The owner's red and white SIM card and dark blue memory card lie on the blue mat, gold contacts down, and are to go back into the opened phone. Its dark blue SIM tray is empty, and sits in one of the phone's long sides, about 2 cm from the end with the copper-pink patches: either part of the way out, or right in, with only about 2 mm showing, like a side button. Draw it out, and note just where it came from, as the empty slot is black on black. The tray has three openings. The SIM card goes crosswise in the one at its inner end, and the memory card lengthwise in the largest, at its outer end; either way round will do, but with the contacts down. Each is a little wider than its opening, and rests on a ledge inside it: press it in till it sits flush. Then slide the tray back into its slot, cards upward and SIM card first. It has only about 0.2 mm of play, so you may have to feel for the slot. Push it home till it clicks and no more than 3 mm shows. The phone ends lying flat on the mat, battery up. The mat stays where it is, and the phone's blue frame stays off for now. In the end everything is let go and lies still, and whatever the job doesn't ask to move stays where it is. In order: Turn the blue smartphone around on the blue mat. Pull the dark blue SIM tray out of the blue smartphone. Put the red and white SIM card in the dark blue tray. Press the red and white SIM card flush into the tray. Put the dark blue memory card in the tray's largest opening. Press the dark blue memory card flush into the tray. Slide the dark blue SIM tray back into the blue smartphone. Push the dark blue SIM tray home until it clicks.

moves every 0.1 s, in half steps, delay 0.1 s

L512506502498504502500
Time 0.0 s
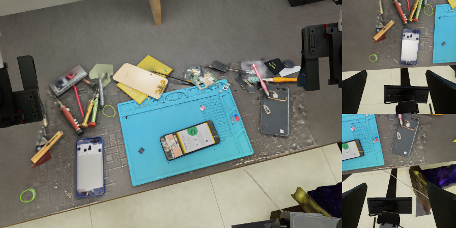C569 R571626315493587548599500513087 L433627298491587549598500517087

L522512503495510503500
L545526509491520505500
L561534511491526507500
L553526510493522507500
L553524508495522509500
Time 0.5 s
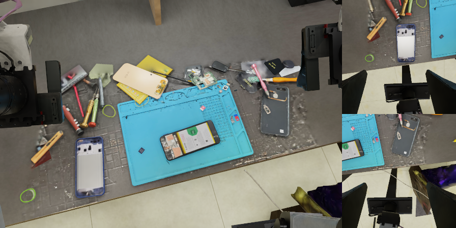C569 R571626315493587548599500513087 L442634299497591542600502503087

L557526509494524511500
L557528509493524509500
L557528509493524509500
L561534513493524509500
L559536513491524509500
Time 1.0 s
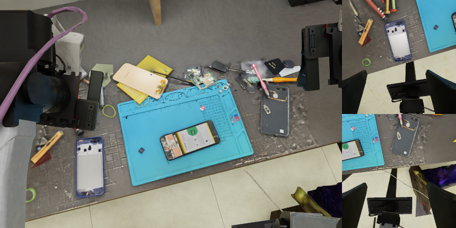C569 R571626315493587548599500513087 L454639300499593538599507485087

L561540513489524508500
L562540516488524510500
L558536515491524509500
L560538515489524508500
L563540514489526508500
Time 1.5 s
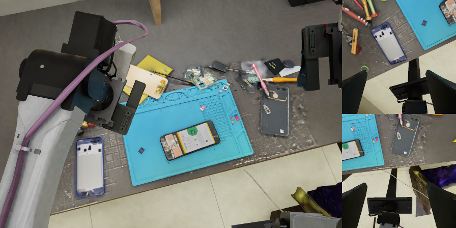C569 R571626315493587548599500513087 L467648302500596529593510466087

L561536513491526509500
L562536516491528509500
L566536516491530509500
L564532520493528507500
L567526523495528505500
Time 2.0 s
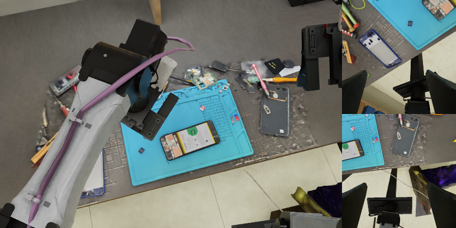C569 R571626315493587548599500513087 L481659303498599515583510445087

L571522525497530504500
L567520525497528504500
L569526523495530505500
L573528524493532505500
L568526519493530505500
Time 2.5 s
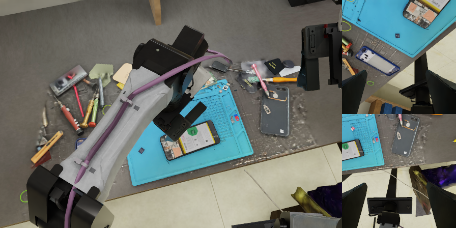C569 R571626315493587548599500513087 L495666307497599510571509430087

L568528517491530505500
L570530517491532505500
L568528517493530503500
L571534513491532503500
L571536513490532502500
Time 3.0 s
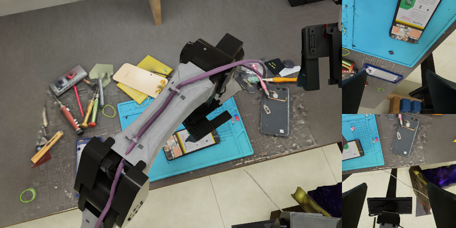C569 R571626315493587548599500513087 L506674309493600503557507418087

L567534512490530502500
L567542510490532502500
L569546511488532502500
L565542510488532500500
L554546506492522497500
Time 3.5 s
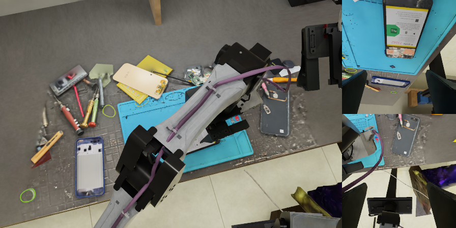C569 R571626315493587548599500513087 L519684311486599495538501407087

L540542504497512495500
L532532503499506494500
L530530505501504494500
L528528504501504494500
L524522500
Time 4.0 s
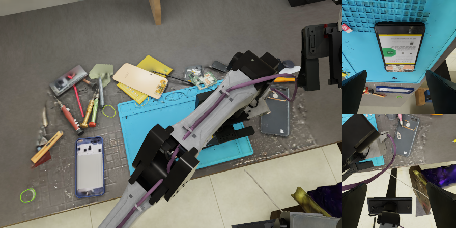C569 R571626315493587548599500513087 L523691312485599495533500406087

L519522497
L515524496
L511528496
L509526493
L509522493
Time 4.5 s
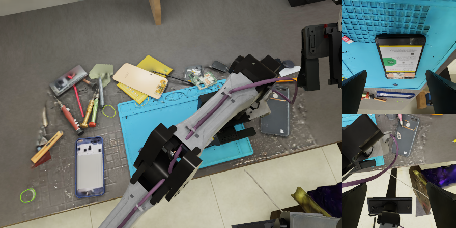C569 R571626315493587548599500513087 L524694313486599496533501406087

L509516493
L509512493
L509508493
L509508493
L509508493
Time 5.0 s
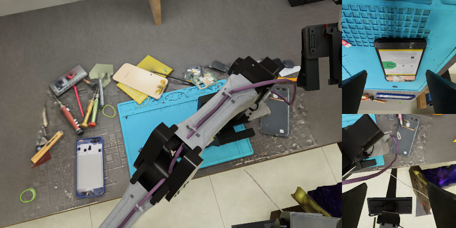C569 R571626315493587548599500513087 L524696313486599495533500406087

L511506494
L509504493
L507504495
L504504499
hold
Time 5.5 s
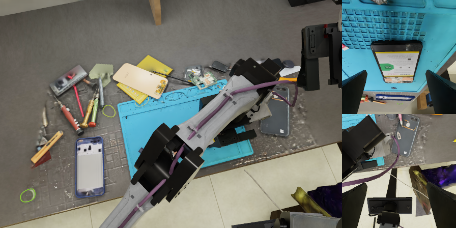C569 R571626315493587548599500513087 L526696312487599495532499405087

hold
hold
hold
hold
hold
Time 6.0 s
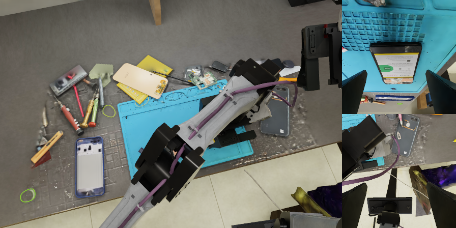C569 R571626315493587548599500513087 L526697312487599494532499405087

hold
L498508500500496500500
L496516499500494500500
L494518497500494500500
L489518492498494502500
L491512495500494502500
L492504497
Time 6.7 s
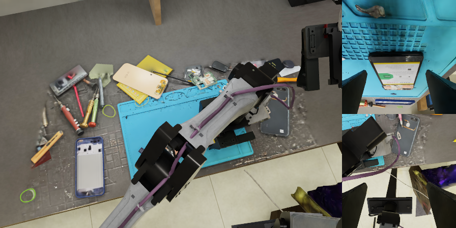C569 R571626315493587548599500513087 L526701312487599494532499405087

L494502497
L494504497
L492506497
L492508497
L492502497
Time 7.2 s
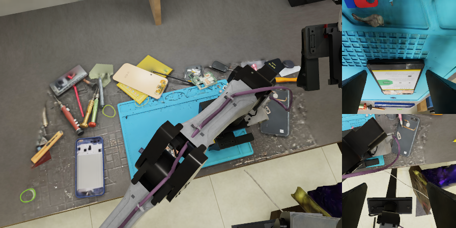C569 R571626315493587548599500513087 L526703312487599494532499405087

L492502497
L492502497
L493502495
L492502497
L492502497
L492502497
L492502497
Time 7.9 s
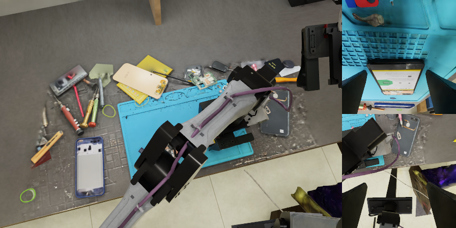C569 R571626315493587548599500513087 L526703312488599495533499405087

L493502495
L495502495
L495502495
L497502495
L497502495
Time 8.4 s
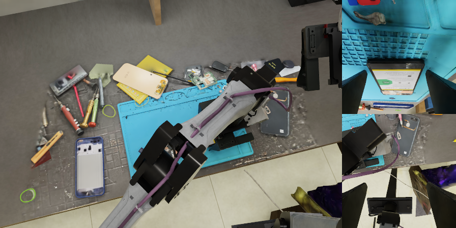C569 R571626315493587548599500513087 L526703312488599496534500406087

L496502497
L498502498
L498504498
L498504498
L498502498
L498502498
hold
L498502498
L498504498498500500473
L498502498498500500473
L498502500500502500484
L500502500500502500491
L498502500498502500491
